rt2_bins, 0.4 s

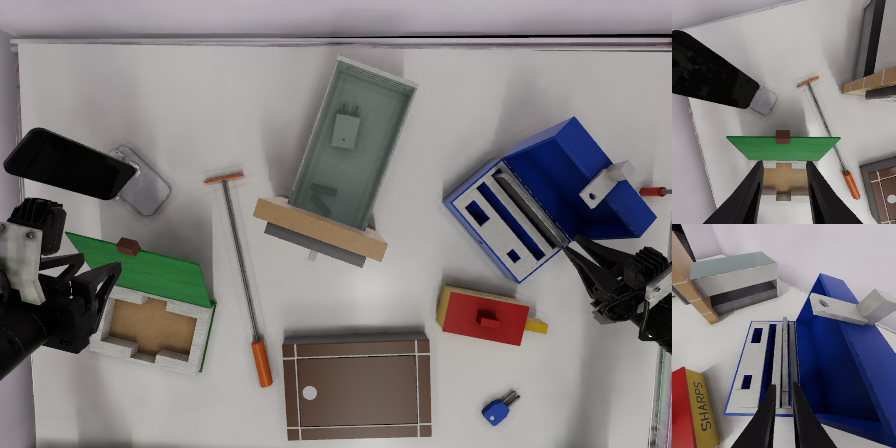R 462 -320 104, 64 59 -50, 68 -74 -1, 18. L 451 302 199, 36 -9 -93, -24 -97 0, 43. Camera 537 8 599, -8 2 -100, 0 -100 -2

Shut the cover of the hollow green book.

0 128 128 128 128 128 128 210 128 128 128 127 128 127 143
